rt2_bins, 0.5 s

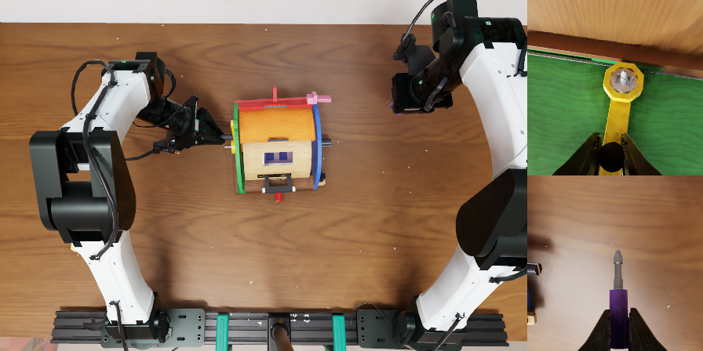R 423 -236 156, 14 13 -98, 10 -99 -11, 10. L 386 133 88, -7 -73 -68, 99 6 -16, 13. Camera 63 34 786, 32 0 -95, 1 -100 0

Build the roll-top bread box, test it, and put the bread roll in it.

0 129 166 139 142 106 194 255 128 128 128 128 128 128 255
